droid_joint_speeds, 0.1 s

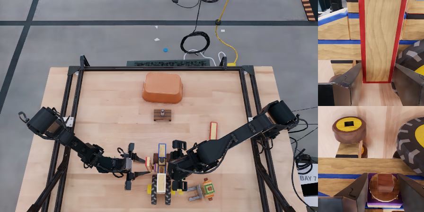R joints 26 108 80 -35 13 -155, -165 -32 120, 1 50 -87, -100 3 0, 31. L joints -33 112 32 63 -31 -9, -162 55 92, -3 -97 -25, -100 3 0, 31. Camera -298 -4 1021, 41 1 -91, 0 -100 -1

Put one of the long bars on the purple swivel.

[0.00, 0.00, 0.00, 0.00, 0.00, 0.00, 1.00, 0.05, -0.02, 0.11, -0.15, 0.04, 0.08, 1.00]
